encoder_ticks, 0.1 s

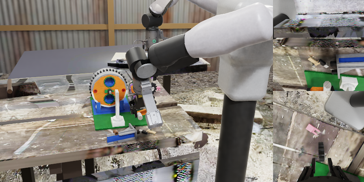R joints 117 50 -128 -114 -24 -57 51, 332 -192 88, 0 -2 -100, -50 86 -2, 28. L joints -102 52 123 -90 121 -22 52, 403 155 73, -7 -54 -84, 98 13 -16, 46. Camera 489 1137 531, -6 -93 -36, -100 6 0
3380,2612,588,748,1775,1396,2634,28,885,2637,3448,1021,3424,1796,2643,46

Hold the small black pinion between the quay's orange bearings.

3378,2610,589,749,1775,1398,2635,27,885,2637,3448,1021,3424,1796,2643,0
